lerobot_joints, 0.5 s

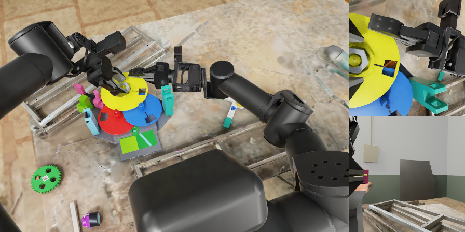R joints -52 -30 52 -60 -136 45 9, 597 -27 201, 42 91 -2, 0 -2 -100, 3. L joints 68 158 58 -71 63 16 -59, 543 23 228, -9 -50 -86, -98 18 0, 51. Camera 12 44 877, 48 -18 -86, -35 -94 0
{"right_j1.pos": -52.5, "right_j2.pos": -29.8, "right_j3.pos": 51.8, "right_j4.pos": -60.0, "right_j5.pos": -135.9, "right_j6.pos": 44.6, "right_j7.pos": 8.8, "right_grip.pos": 3, "left_j1.pos": 68.4, "left_j2.pos": 158.2, "left_j3.pos": 58.2, "left_j4.pos": -70.8, "left_j5.pos": 63.4, "left_j6.pos": 15.8, "left_j7.pos": -58.9, "left_grip.pos": 48}

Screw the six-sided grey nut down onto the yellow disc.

{"right_j1.pos": -52.5, "right_j2.pos": -29.8, "right_j3.pos": 51.8, "right_j4.pos": -60.0, "right_j5.pos": -135.9, "right_j6.pos": 44.6, "right_j7.pos": 8.8, "right_grip.pos": 0, "left_j1.pos": 64.5, "left_j2.pos": 154.1, "left_j3.pos": 61.2, "left_j4.pos": -83.3, "left_j5.pos": 81.2, "left_j6.pos": 36.9, "left_j7.pos": -34.5, "left_grip.pos": 48}
